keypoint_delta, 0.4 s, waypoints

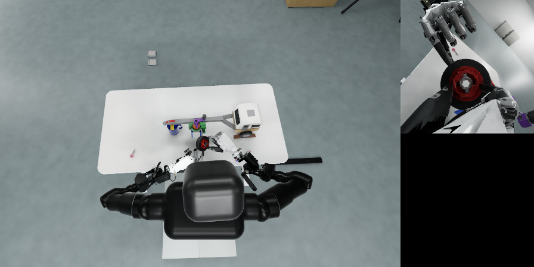R 45 978 309, -96 29 5, -16 -66 73, 38, tips -17 114 200, -17 169 214, -29 117 165, -49 121 160, -70 124 156. L 8 991 274, 63 29 73, 71 -61 -37, 45, tips 18 97 206, 20 172 209, 30 114 158, 51 119 153, 72 125 149. Camera 1207, 1 94 35, 100 -1 0

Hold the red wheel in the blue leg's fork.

R500501500494474527506524472t500500500i500502500 L505503505468526516531472482t501510500i501490500m500500500
